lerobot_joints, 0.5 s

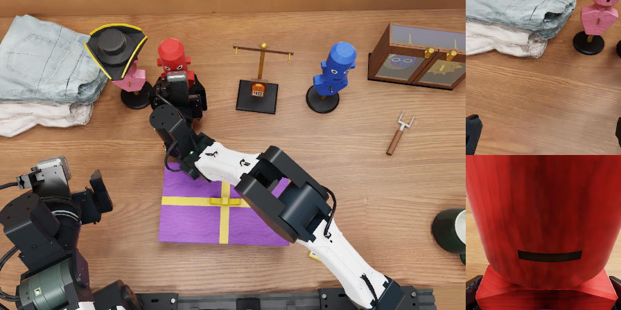R joints 49 145 96 34 44 12, 502 148 90, 98 6 -20, 6 -100 0, 78. L joints 25 34 33 -34 11 8, 233 321 201, 80 16 -58, 20 -98 1, 91. Camera 34 33 899, 33 -1 -94, -2 -100 0
{"right_j1.pos": 49.2, "right_j2.pos": 145.2, "right_j3.pos": 95.8, "right_j4.pos": 33.5, "right_j5.pos": 44.0, "right_j6.pos": 11.7, "right_grip.pos": 86, "left_j1.pos": 25.4, "left_j2.pos": 34.2, "left_j3.pos": 32.6, "left_j4.pos": -34.5, "left_j5.pos": 11.3, "left_j6.pos": 7.8, "left_grip.pos": 100}

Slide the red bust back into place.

{"right_j1.pos": 50.6, "right_j2.pos": 142.0, "right_j3.pos": 90.8, "right_j4.pos": 35.2, "right_j5.pos": 46.0, "right_j6.pos": 12.4, "right_grip.pos": 80, "left_j1.pos": 25.4, "left_j2.pos": 34.2, "left_j3.pos": 32.6, "left_j4.pos": -34.5, "left_j5.pos": 11.3, "left_j6.pos": 7.8, "left_grip.pos": 100}
